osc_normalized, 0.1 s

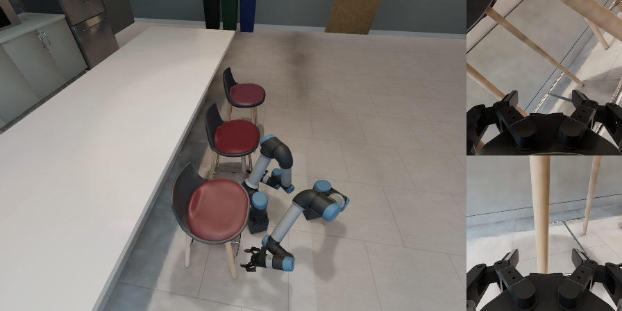R -340 470 316, 47 80 -38, 84 -54 -9, 85. L 388 214 240, 72 70 3, 47 -45 -76, 85. Camera -834 661 1746, 68 -17 -71, -25 -97 0

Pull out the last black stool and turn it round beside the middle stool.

done
